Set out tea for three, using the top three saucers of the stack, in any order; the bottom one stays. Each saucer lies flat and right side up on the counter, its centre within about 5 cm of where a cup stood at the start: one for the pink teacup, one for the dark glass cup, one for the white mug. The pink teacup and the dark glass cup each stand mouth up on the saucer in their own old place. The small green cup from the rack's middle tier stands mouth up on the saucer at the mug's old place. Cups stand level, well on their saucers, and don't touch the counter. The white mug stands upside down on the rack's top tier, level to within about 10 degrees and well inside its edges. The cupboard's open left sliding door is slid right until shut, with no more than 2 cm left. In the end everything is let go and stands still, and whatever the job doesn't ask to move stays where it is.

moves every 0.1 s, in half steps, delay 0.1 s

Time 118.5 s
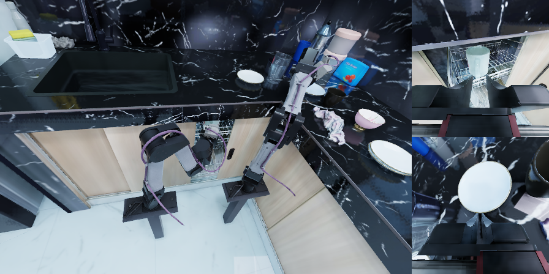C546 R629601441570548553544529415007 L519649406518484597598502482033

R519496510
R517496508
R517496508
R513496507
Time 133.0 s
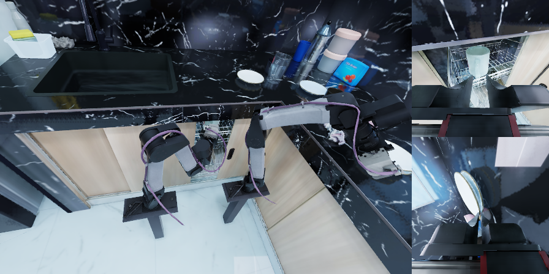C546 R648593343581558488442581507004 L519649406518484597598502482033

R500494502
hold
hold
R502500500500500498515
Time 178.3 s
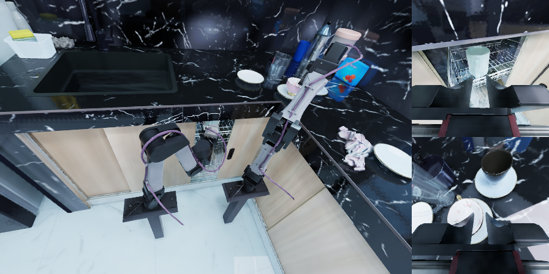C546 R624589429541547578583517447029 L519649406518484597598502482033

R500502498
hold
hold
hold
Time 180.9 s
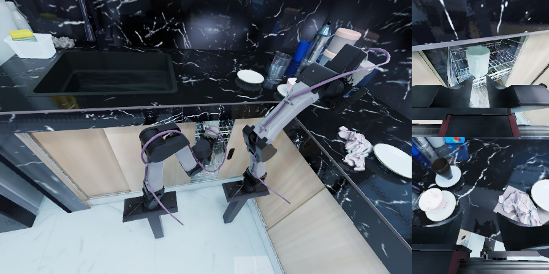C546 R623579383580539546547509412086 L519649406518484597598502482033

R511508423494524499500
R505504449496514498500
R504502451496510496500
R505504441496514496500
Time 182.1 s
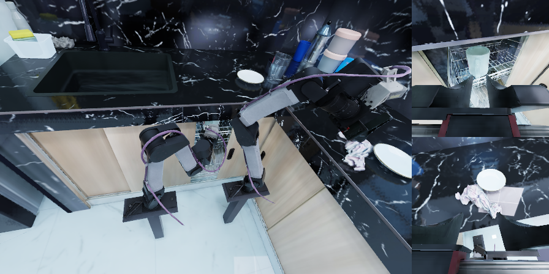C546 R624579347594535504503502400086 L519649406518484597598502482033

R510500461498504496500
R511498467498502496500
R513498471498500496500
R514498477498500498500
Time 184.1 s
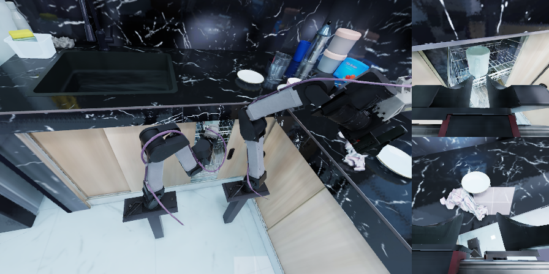C546 R626579333594532493492500400086 L519649406518484597598502482033

hold
R500510498498498504500
R502520498499494508500
R510546495500484518500
R515568493500478526500
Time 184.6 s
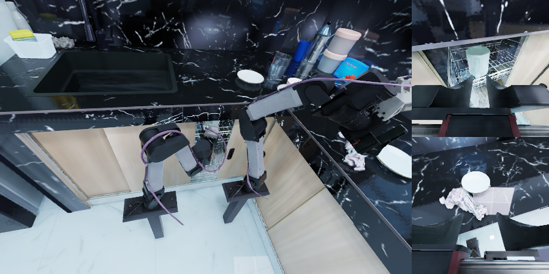C546 R625580333594533494494498400086 L519649406518484597598502482033

R515558491500480522500
R515554493500482518500
R512548499497484514500
R508546503499486512500
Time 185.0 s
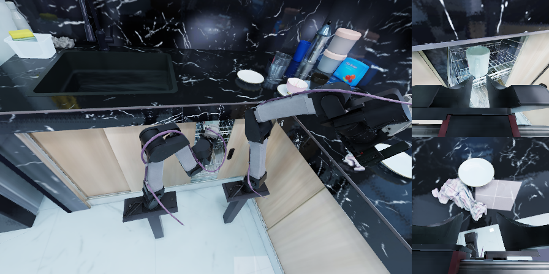C546 R629589330589545503503500400086 L519649406518484597598502482033

R505532506499488510500
R507528507501492506500
R507528511500494504500
R507526511502494504500
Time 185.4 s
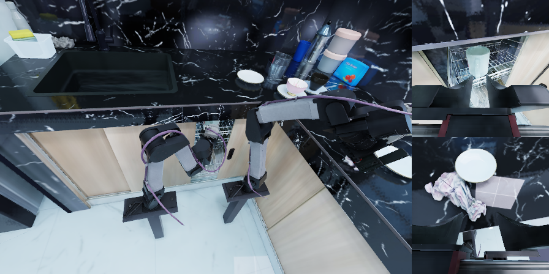C546 R630594329587549506507500400086 L519649406518484597598502482033

R501520512
R501516510
R501516512
R501516512
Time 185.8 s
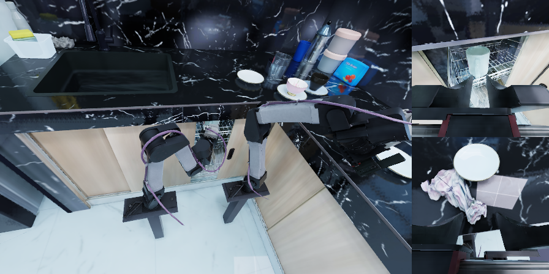C546 R631598329587550508509500400086 L519649406518484597598502482033

R501514510
R499510508
R497506506
R494502505500504502495
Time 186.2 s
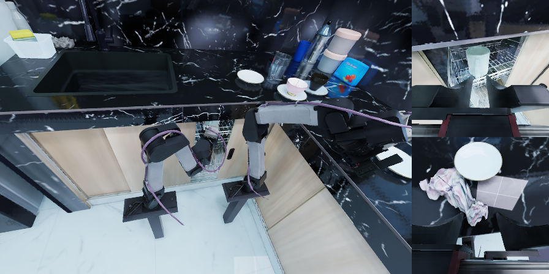C546 R632600330587549509510500401086 L519649406518484597598502482033

R494502505500502502495
R494502505500502502492
R496502504500502502492
R498502504500502502492
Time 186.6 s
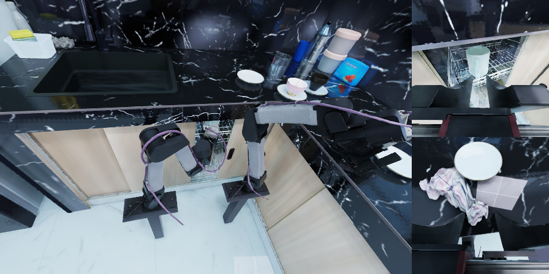C546 R632600330587549508510499401078 L519649406518484597598502482033

R498504500502502502492
R498504498502502502492
R500502498500502500492
R500502500500500500492
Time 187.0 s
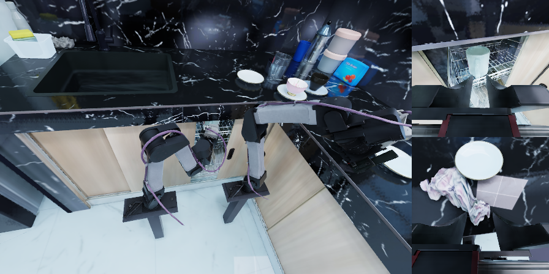C546 R632600331586550508510500400067 L519649406518484597598502482033

R500500498500500500492
R500498498500500500492
R500498500500500500492
R502498500500500500492
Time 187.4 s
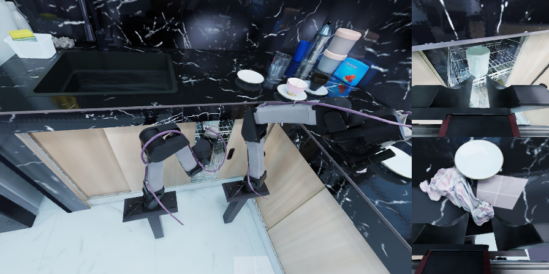C546 R632600331586550508509500400056 L519649406518484597598502482033

R502498500500500500492
R500498498500500500492
R500498498500500500492
R502498500500500500495
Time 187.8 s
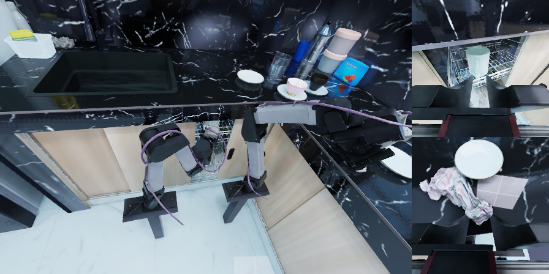C546 R632600331586550508509500400052 L519649406518484597598502482033

R502498502500500500495
R502498500500500500506
hold
hold
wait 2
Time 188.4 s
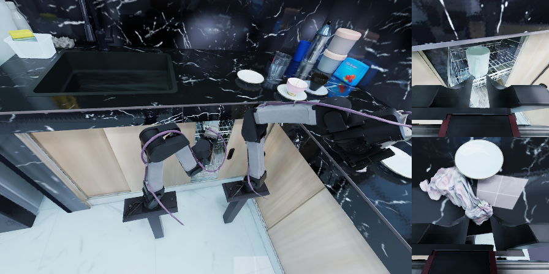C546 R632600331586550508509500400052 L519649406518484597598502482033

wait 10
R499500506500498500500
R497498510500496500500
R496496526500492500500
R496496539500488498500
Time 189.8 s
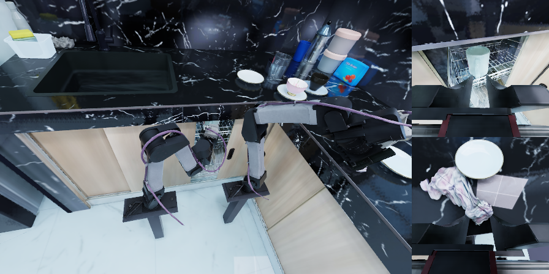C546 R632600331586550508509500400052 L519649406518484597598502482033

R495496557500484498500
R492496567502482498500
R493500571502482500506
R495504571502484500500
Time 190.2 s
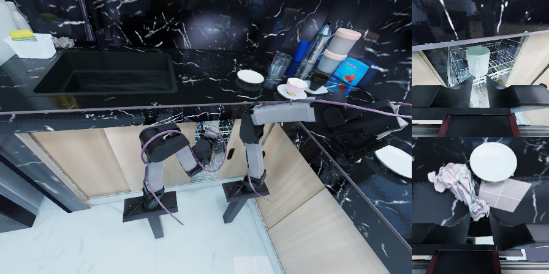C546 R632599338585550514517499402049 L519649406518484597598502482033

R500500500500500500506
R500500500500500500500
R500500500500498500506
R499498512500494498500
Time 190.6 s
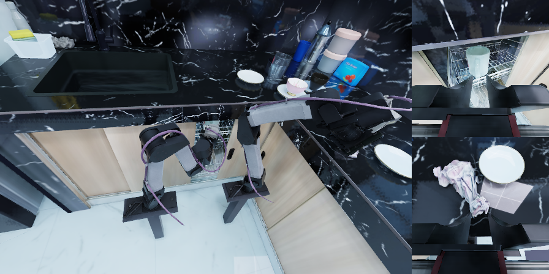C546 R631598344585549518521498402044 L519649406518484597598502482033

R499498506500496498506
R499498506
R500498504500496498506
R501498506
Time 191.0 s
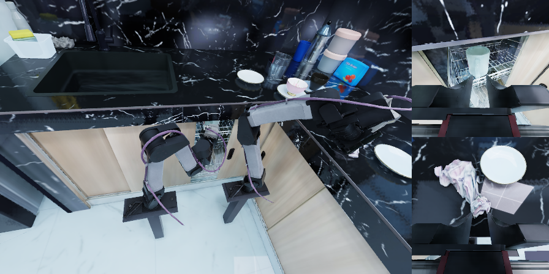C546 R631598344585549518522498402039 L519649406518484597598502482033

R501500506500496498506
R500500504
R502500504500498500506
hold
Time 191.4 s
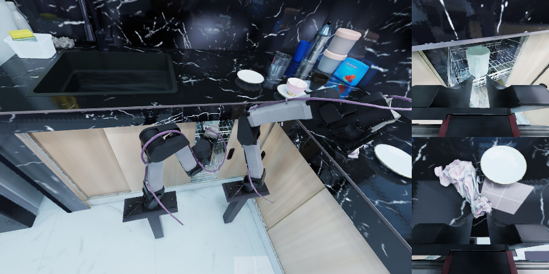C546 R631598344585549518522498403035 L519649406518484597598502482033

R500500502500498500506
hold
hold
hold
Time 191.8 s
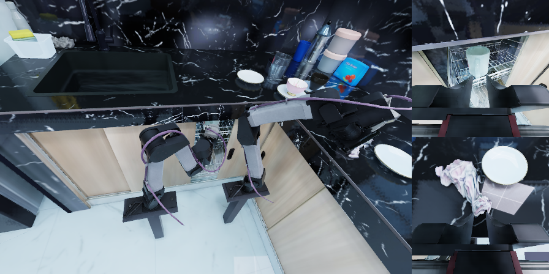C546 R631598345585549519523498403032 L519649406518484597598502482033

hold
hold
hold
hold
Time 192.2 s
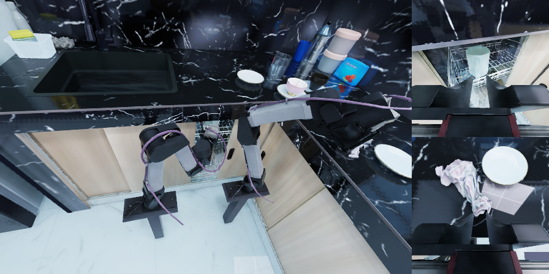C546 R631598345585549519523498403032 L519649406518484597598502482033

hold
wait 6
R500500500500500500540
R500500502500500500540
R500500500500500500534
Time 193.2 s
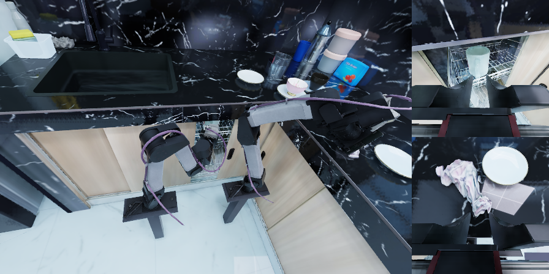C546 R631597345585549520524498403059 L519649406518484597598502482033

R500500498500500500512
R500500498500500500507
hold
hold
